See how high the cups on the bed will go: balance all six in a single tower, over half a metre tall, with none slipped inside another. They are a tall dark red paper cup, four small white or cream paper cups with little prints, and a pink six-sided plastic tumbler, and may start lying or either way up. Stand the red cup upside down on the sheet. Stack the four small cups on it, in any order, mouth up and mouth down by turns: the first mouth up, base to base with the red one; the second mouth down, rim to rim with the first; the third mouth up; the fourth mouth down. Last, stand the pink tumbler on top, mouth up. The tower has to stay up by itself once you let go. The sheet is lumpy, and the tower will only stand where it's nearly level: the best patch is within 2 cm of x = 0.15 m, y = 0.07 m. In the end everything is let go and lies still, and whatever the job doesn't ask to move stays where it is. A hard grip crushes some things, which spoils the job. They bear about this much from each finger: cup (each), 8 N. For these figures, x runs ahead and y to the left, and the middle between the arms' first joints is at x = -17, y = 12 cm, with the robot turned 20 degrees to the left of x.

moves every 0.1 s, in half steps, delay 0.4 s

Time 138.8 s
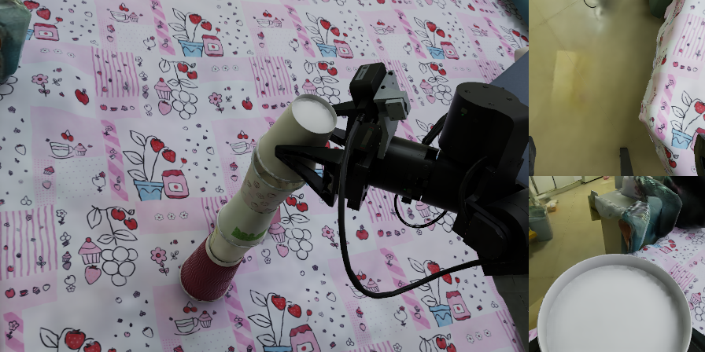C553 R545612342417536542545500589061 L456636282475589539584500554098

R503504495
R503502497
R503502497
R503502497
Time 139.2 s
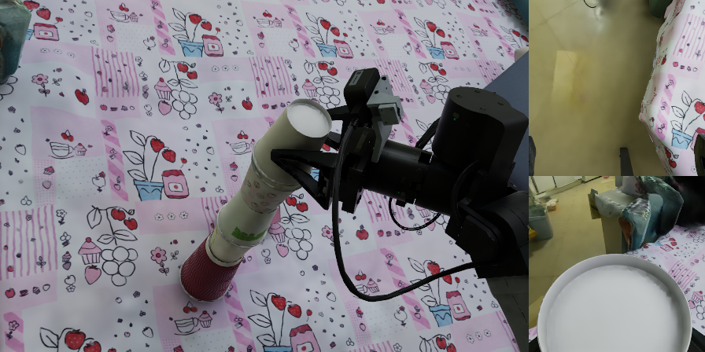C553 R544615342417537541545500590061 L456636282475589539584500554098

R503502497
R503504497
R503506497
R503506497
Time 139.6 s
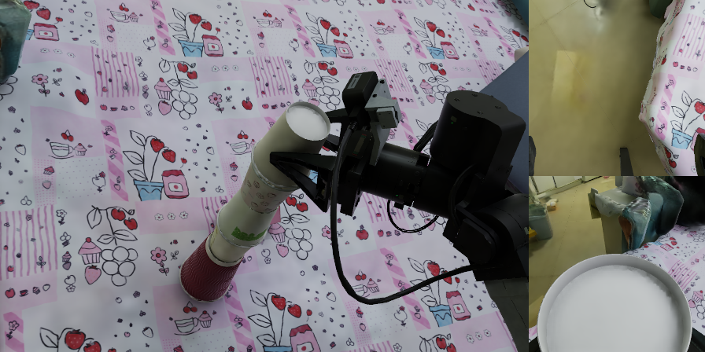C553 R544616342417536541545500590061 L456636282475589539584500554098

R502506499
R502506499
R500506498
R500506498
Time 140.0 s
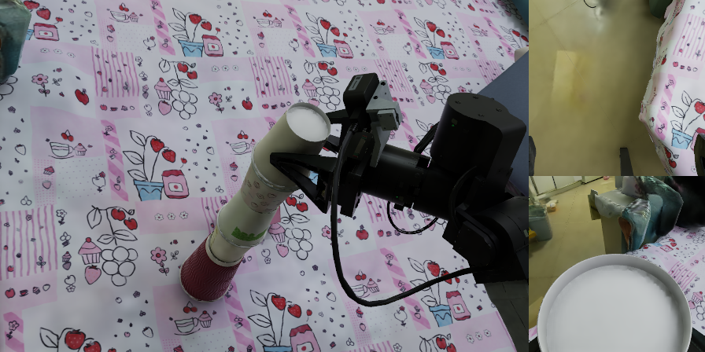C553 R545616342416536542545499590061 L456636282475589539584500554098

R500506500
R500504500
R500504500
R500504500
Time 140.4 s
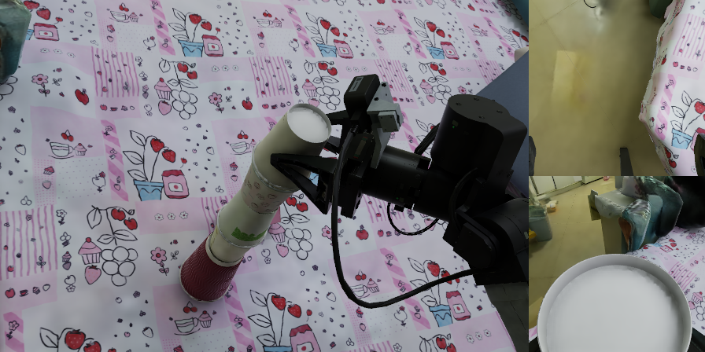C553 R545616342416535542545499590061 L456636282475589539584500554098

R500504500
R500504500
R500504500
hold
R500500500
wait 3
R500498498502500500537
R500498498502500500537
R500494500502500500518
R500492500
R500490500
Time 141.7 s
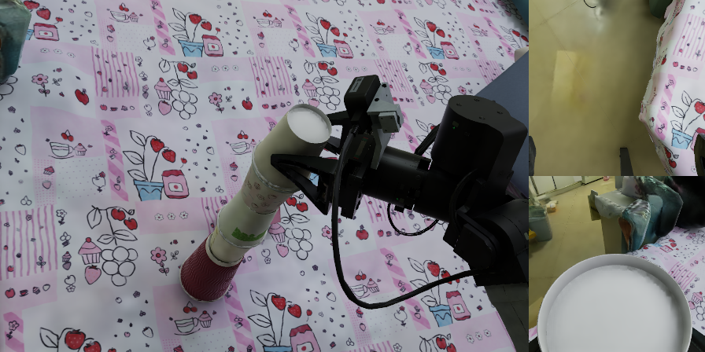C553 R545616342417536542545500590070 L456636282475589539584500554098

R500490500
R510486500
R518484500
R524480495
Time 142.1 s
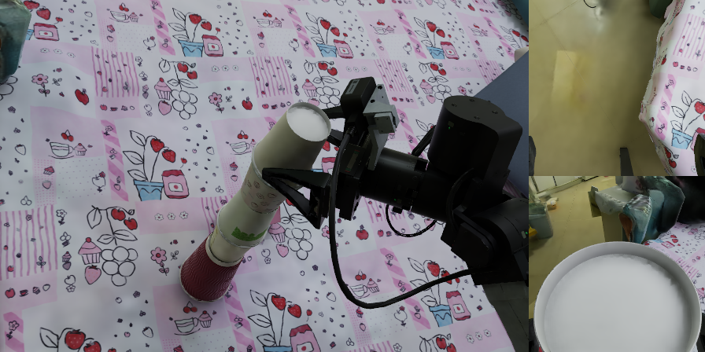C553 R545618342417537541545501590097 L456636282475589539584500554098

R525470490505498503500
R527466484507496506500
R527462480509496506500
R531460474509494504500
R536458471509494504500
R547456466507496506500
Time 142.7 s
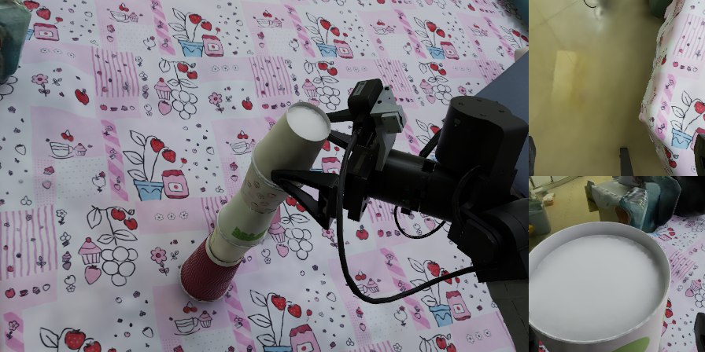C553 R548618342418540542546502589097 L456636282475589539584500554098

R556454462505496505500
R548460470497504505500
R535468484492510506500
R525484498483518504500
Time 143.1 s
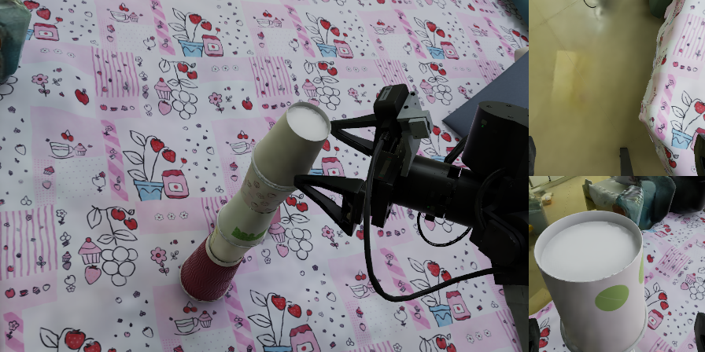C553 R555616340419541543548503588097 L456636282475589539584500554098

R525498508474526504500
R527504515470532503500
R533510516467538502500
R535510519467542502500
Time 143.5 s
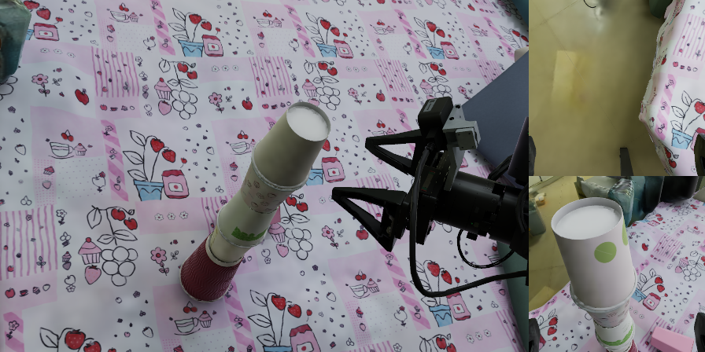C553 R564613335422543546554509584097 L456636282475589539584500554098

R536512521467544502500
R536514521465546502500
R536516521465546502500
R534516520465546502500
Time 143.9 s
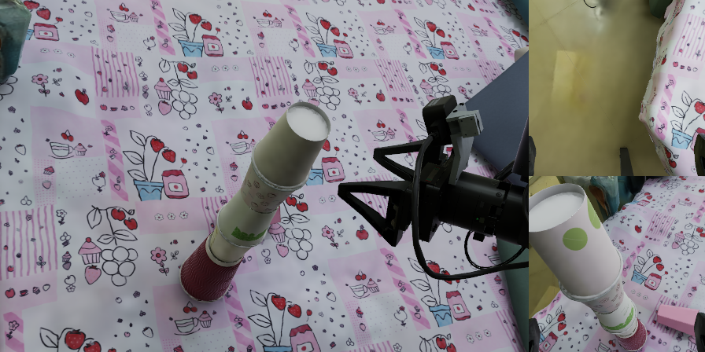C553 R567616336429551548565522573097 L456636282475589539584500554098

R533516518467546502500
R531514518467546502500
R531514516469546501500
R528516519469546501500
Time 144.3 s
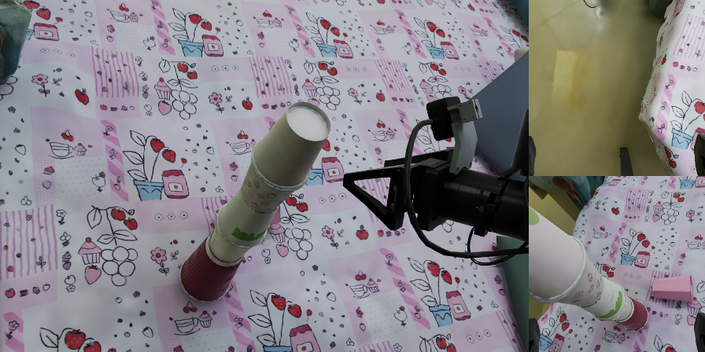C553 R572619339439561551578533553097 L456636282475589539584500554098

R528518519469546501500
R524518520469548501500
R522518522469548499500
R517522525467548498500
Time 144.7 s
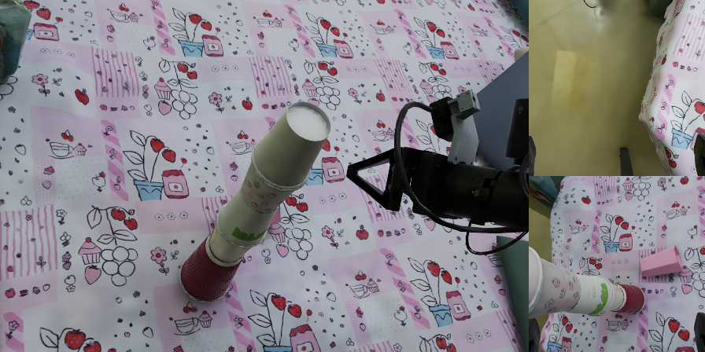C553 R577624341452572550588541525097 L456636282475589539584500554098

R516524528470548497500
R510528535470548497500
R505534538470548497500
R498544545469548499500
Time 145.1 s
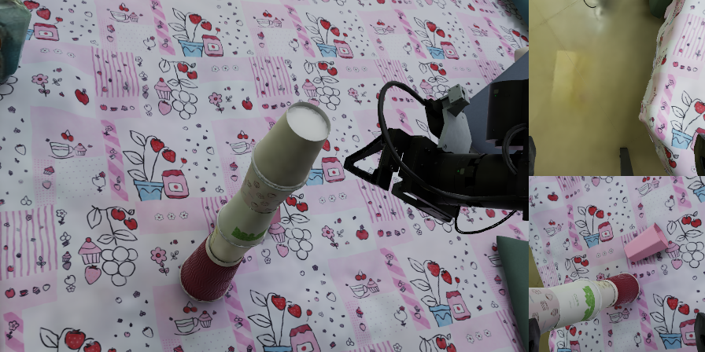C553 R579629344462581544591542501097 L456636282475589539584500554098

R491548547469548499500
R486554550471548499500
R483556554474546498500
R488542542484538498500
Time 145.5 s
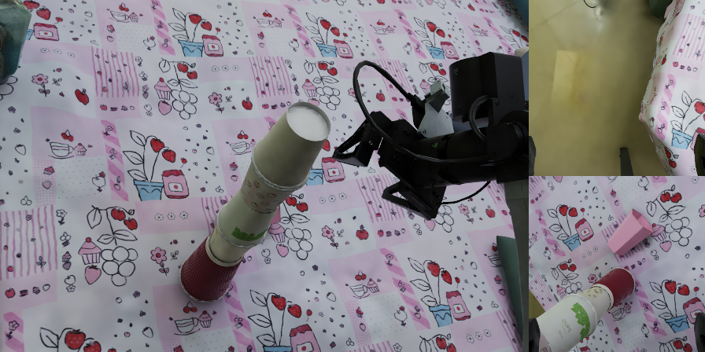C553 R579636350472589534589538475097 L456636282475589539584500554098

R487546538484536498500
R485554538484536498500
R483562535480532499500
R482574531478532499500
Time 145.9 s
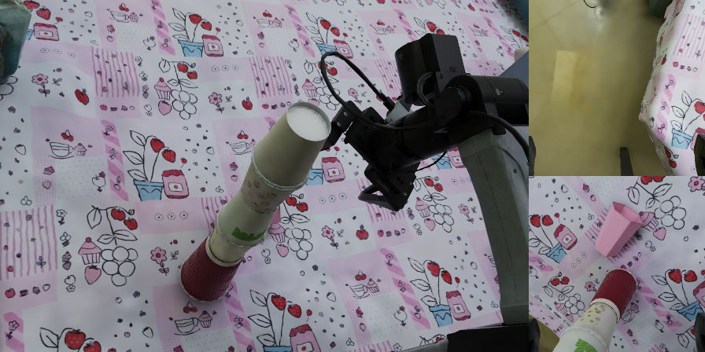C553 R576646357479595522583529452097 L456636282475589539584500554098

R483580529478534497500
R482580524478534497500
R485584521476534496500
R485588519478534497500
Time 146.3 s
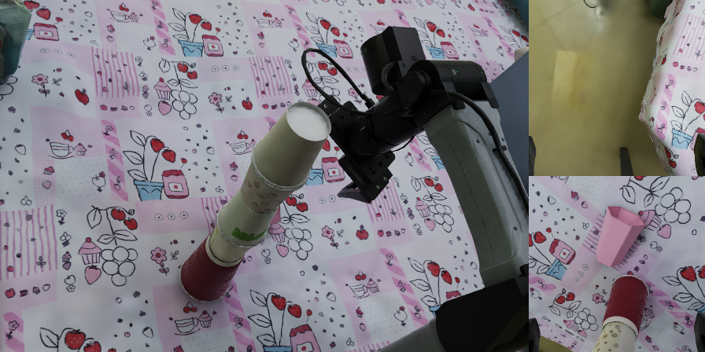C553 R573654363482597516575524438097 L456636282475589539584500554098

R486586517478532497500
R487578509480530497500
R490566506482526498500
R491554502486522499500
